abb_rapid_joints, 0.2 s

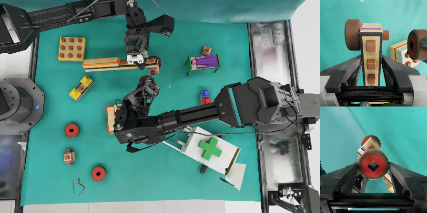R joints 11 42 -29 -47 106 -126, 50 2 158, 78 -26 -58, -37 56 -74, 51. L joints 29 28 -11 -30 79 38, 134 14 130, -47 -17 -87, -88 8 46, 31. Camera -145 -12 826, 18 -5 -98, 0 -100 5
T_ROB_R: MoveAbsJ [11.4,42.1,-28.6,-47.0,105.5,-126.3], vmax, fine, tool0;
T_ROB_R: g_MoveTo 50.7;
T_ROB_L: MoveAbsJ [28.7,27.7,-10.8,-30.4,79.3,38.3], vmax, fine, tool0;
T_ROB_L: g_MoveTo 31.0;

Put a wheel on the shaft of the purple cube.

T_ROB_R: MoveAbsJ [9.8,42.3,-28.8,-47.5,105.3,-125.9], vmax, fine, tool0;
T_ROB_R: g_MoveTo 9.4;
T_ROB_L: g_MoveTo 0.0;
